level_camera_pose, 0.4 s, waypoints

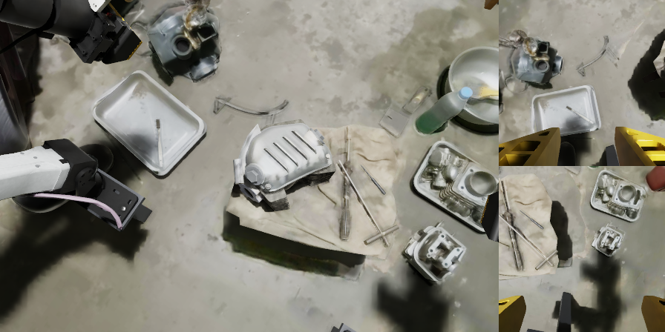R 345 418 51, 19 92 33, 96 -10 -27, 79. L -183 432 328, 34 85 40, 63 11 -77, 36. Camera 1064, 0 96 27, 100 0 0
R586605263519592533596490473079 L454608332534585540563511423036

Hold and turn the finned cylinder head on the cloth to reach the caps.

R567615274516596523599484501078 L462616315539579547534536413036
